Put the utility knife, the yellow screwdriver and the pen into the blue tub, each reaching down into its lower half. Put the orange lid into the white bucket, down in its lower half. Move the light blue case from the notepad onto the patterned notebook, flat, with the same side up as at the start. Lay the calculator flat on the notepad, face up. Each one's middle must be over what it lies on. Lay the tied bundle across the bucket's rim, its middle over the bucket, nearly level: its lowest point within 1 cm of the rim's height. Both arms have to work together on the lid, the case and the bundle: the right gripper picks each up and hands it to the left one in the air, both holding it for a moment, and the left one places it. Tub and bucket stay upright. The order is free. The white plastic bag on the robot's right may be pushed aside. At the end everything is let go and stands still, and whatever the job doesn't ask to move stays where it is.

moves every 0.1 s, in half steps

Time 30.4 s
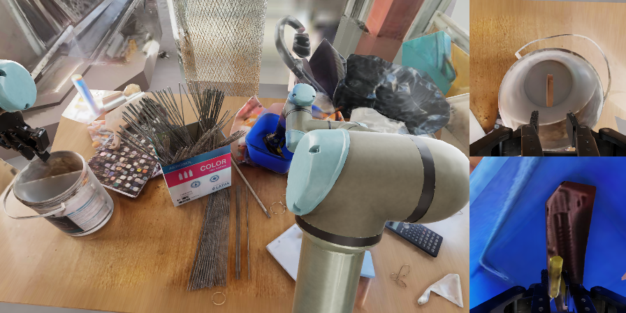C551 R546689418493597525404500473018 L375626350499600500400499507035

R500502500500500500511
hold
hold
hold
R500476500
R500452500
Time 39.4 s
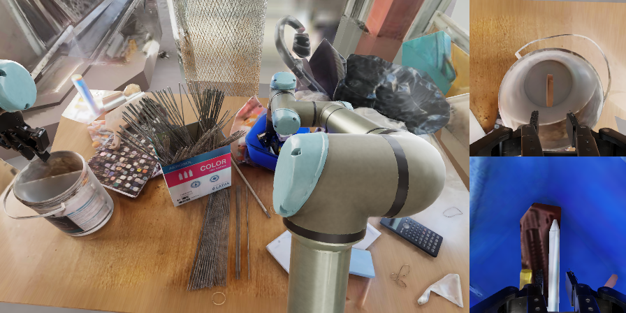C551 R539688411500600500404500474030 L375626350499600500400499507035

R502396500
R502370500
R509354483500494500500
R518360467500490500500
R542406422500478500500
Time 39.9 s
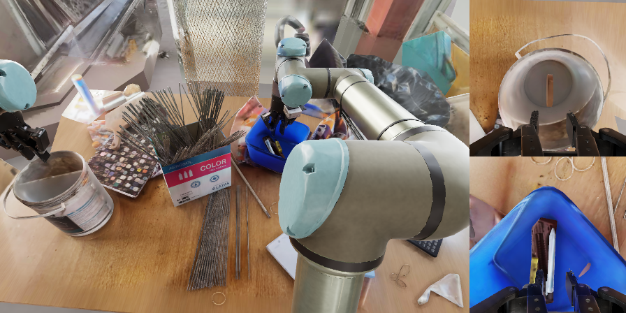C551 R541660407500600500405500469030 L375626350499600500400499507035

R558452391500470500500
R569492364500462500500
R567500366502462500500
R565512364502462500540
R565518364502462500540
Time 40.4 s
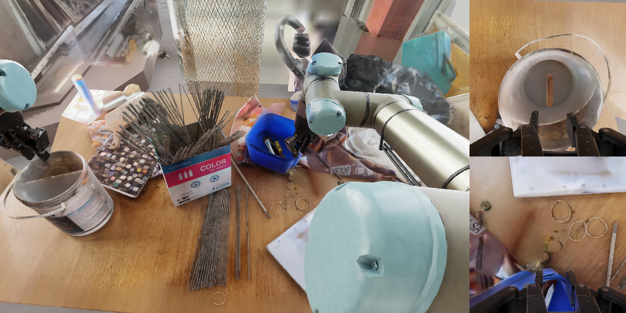C551 R556658377500600500418500443036 L375626350499600500400499507035

R563526364500460500540
R561530367500460500540
R559534367500462500534
R559536367500462500520
R557538367500462500508
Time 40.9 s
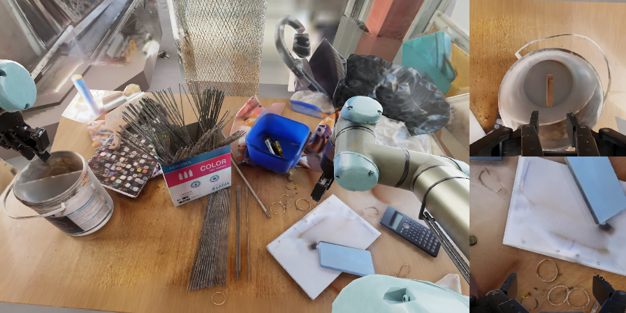C551 R570666346500600500440500420088 L375626350499600500400499507035

R557540367500462500500
R557546369502462500500
R557552369502460500500
R552562381502462500500
R546568391500464500500
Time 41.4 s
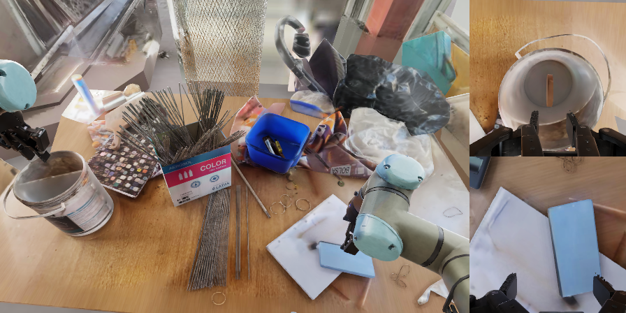C551 R581677318500600500464500407088 L375626350499600500400499507035

R534564422500472500500
R525552443500478500500
R513528473500490500500
R505512488
hold
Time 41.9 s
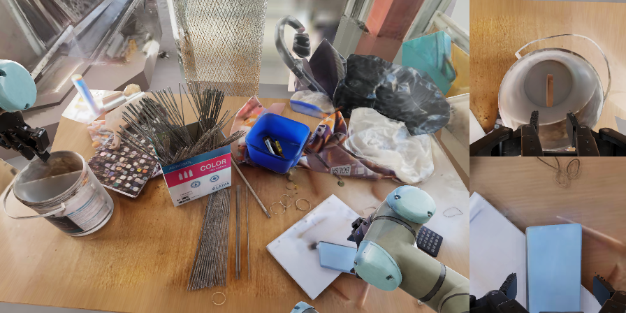C551 R587687307500600500478500402088 L375626350499600500400499507035

hold
R518504497
R536510492
R538518492500498500500
R524522493
R510524497
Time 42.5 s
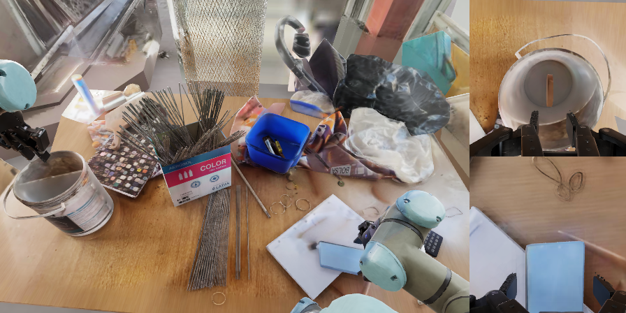C551 R592690305500600500479500402088 L375626350499600500400499507035

R504522498
R500520500
R500516498
R500514498
R500512498
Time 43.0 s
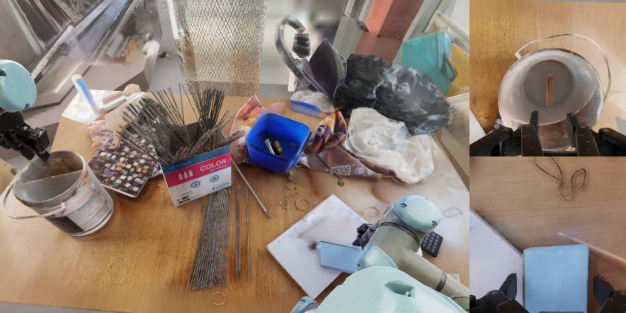C551 R593694305500600500479500402088 L375626350499600500400499507035

R500510500
R500510500
R500506500500500500472
R500504498500500500472
R500500498500500500473
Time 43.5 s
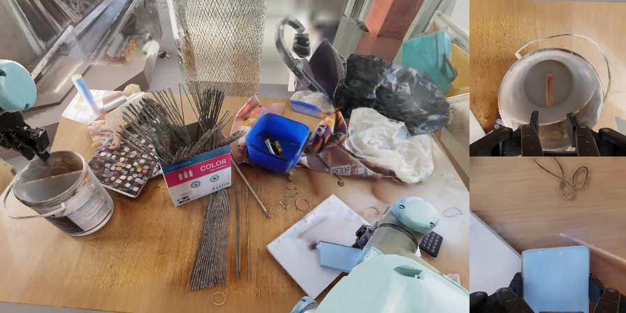C551 R593696305500600500479500402075 L375626350499600500400499507035

R498500498500500500486
R498500500500500500486
R498500500500500500486
R500500500
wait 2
R500474500 L512500491498492496540
R500446500 L523498485494486494540
R488402503 L541496472489474491540
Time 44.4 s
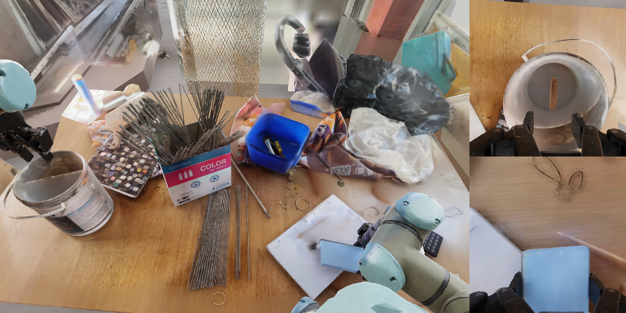C551 R592689305500600500479500402075 L377626348502600498400502501055

R472382503 L550492467487468489539
R428386510502498500490 L560490459485460487526
R397408514500496500490 L566490456483458485513
R369432515 L570488454483456485500
R365438515500496500490 L572490454483456485500
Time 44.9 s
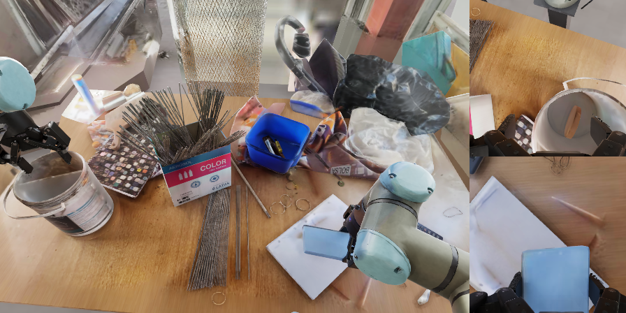C551 R572668307500600500481500402075 L392624339516598488406511468087

R361444515502496500490 L572490456483456485500
R361444517502494500490 L572490460483456485500
R361444515 L572490462483456485500
R363446515500494500490 L572490464481456485500
R363446515 L574492466481456485500
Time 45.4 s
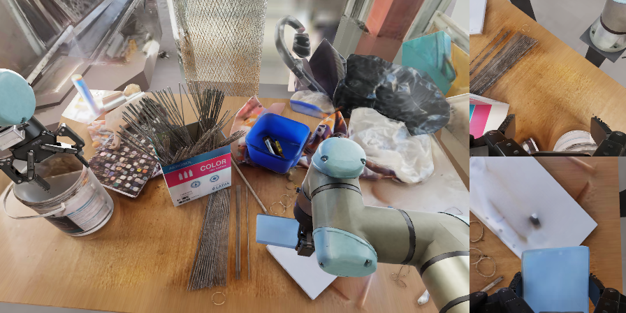C551 R540655311500600500485500401075 L408622330533593483425514436087

R361446515500494500490 L576490468481454485500
R361446515 L579492472483454485500
R361446515500496500490 L579490476483454485500
R361446515500496500490 L579492478483456485500
R361446515500494500490 L579490480483456485500
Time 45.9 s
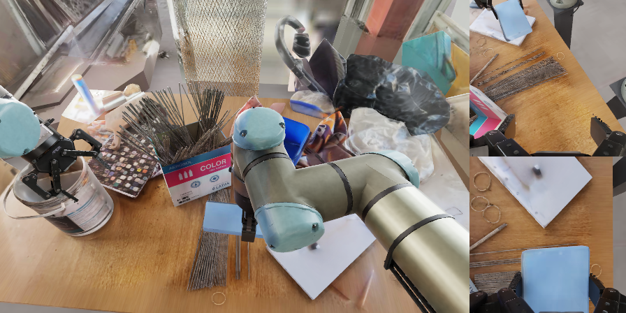C551 R508643314499600500488500401075 L426620324549586485455511411087

R361446515 L581490482483456485500
R361446515500496498490 L581490484483456485500
R365448513500496498490 L573492486485460487500
R371450513 L563492489485466489500
R400462509500496500490 L548494491489474491500
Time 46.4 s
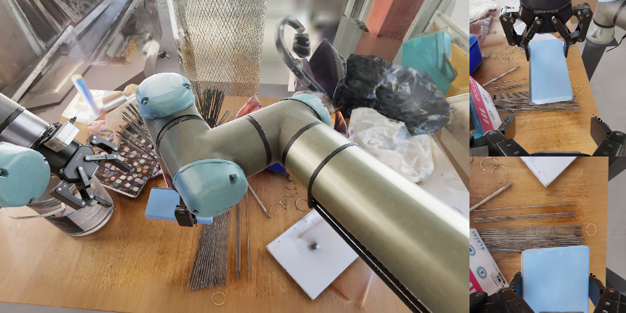C551 R477631317500600500492500400075 L442618321562578493486502401087

R422470508 L540496492492480492500
R462486504 L520498495496490496500
R482494503 L510498497
hold
hold
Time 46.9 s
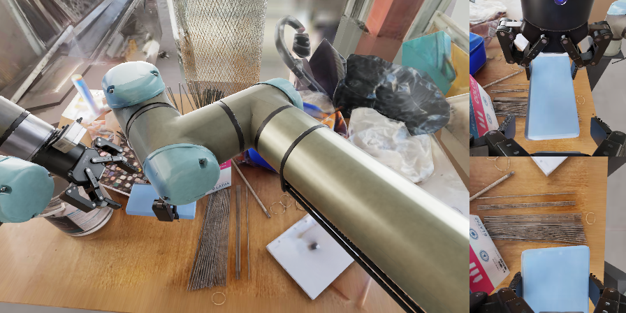C551 R470628318500600500493500400075 L446618320564577495493499400087

hold
L512514499
L524528499
L528534497
L524528499
L518522499
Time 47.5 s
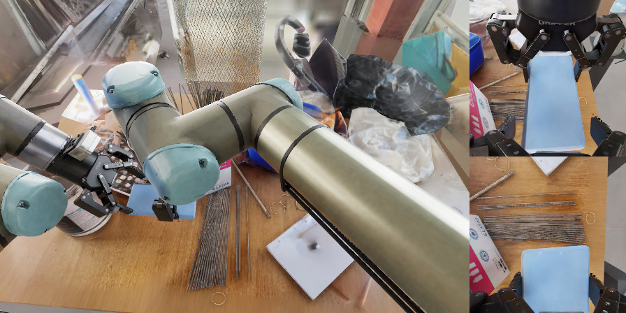C551 R470628318500600500493500400075 L450623320564577495493500400087

L516518499
L512514497
L510514499
L508512500
L508512500
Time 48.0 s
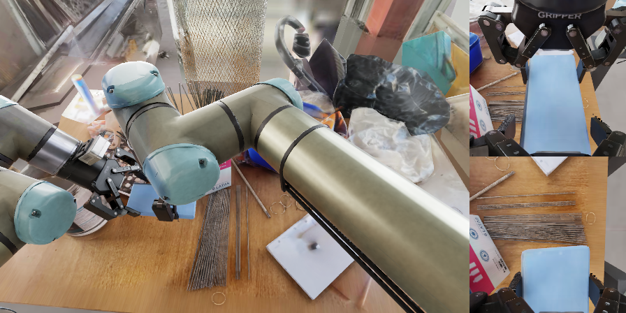C551 R470628318500600500493500400075 L453626320564577495493500400087

L506510498
L506508500
L502506500500500500472
L502504500500500500472
L500502500500500500473
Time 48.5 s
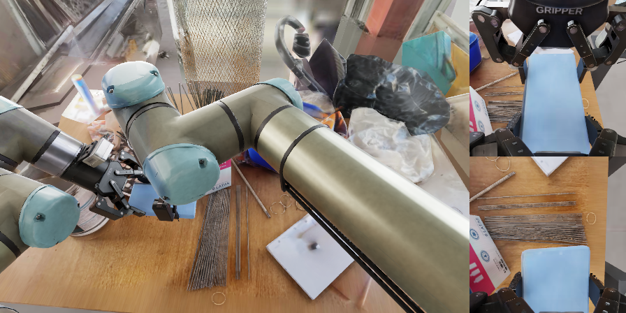C551 R470628318500600501493501400075 L454627319564577495492499400075

L500500500500498500485
L500500500500498500485
L500500500502500500485
hold
hold
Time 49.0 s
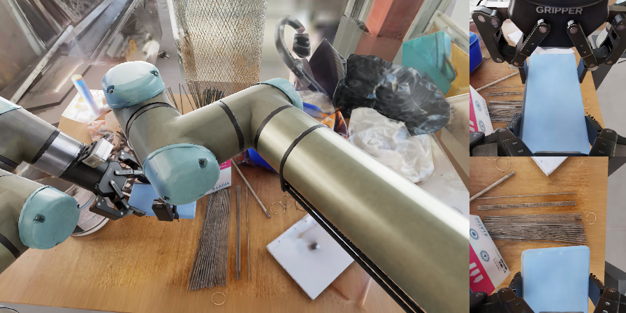C551 R470628318500600501493501400075 L454627320564577495493500400075

hold
hold
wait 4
R500500500500500500514
R500500500500500500514
R500500500500500500514
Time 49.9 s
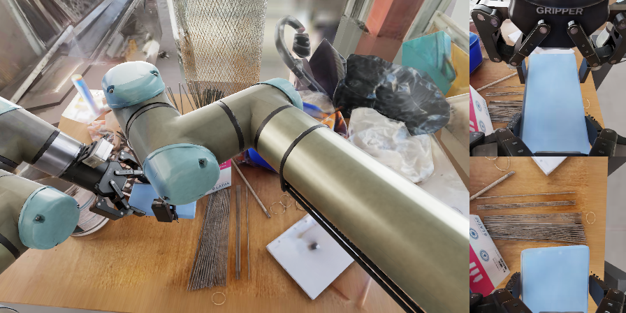C551 R470628318500600500493500400084 L454627320564577495493500400075

R502500500500500500508
hold
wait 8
R514478499
R528458499
R572452496500504500500 L474500503
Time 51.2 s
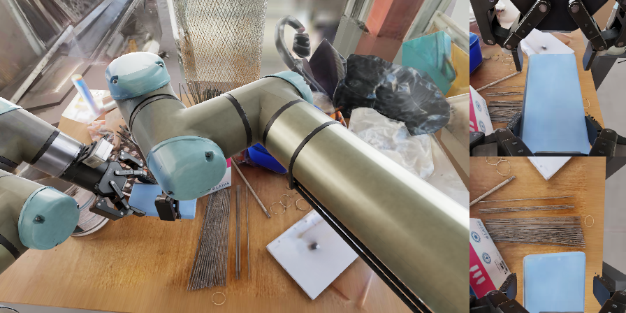C551 R474624318500600500492500400088 L454627319564577495492500400075

R604466492500508500500 L446500507
R632494493500512500500 L403496513
R636514495500512500500 L381496516
R638534501500514500500 L359494520
R636540505500514500500 L355496520
